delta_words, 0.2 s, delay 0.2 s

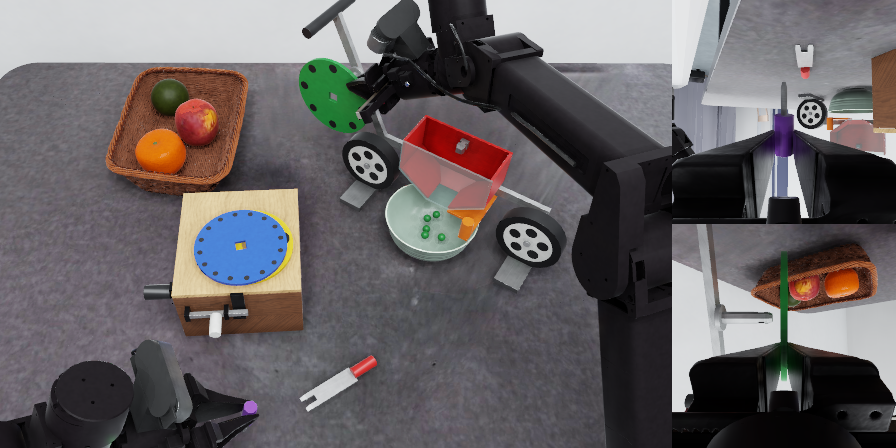R 33 533 677, -71 52 48, -56 0 -83, 5. L -89 646 262, 80 46 39, -44 1 90, 14. Camera 753, 1 78 63, 100 -1 0

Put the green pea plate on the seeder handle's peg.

R right 3 up 1 away 6 tipaway 0 close 5 L right 0 tipaway 0 close 14
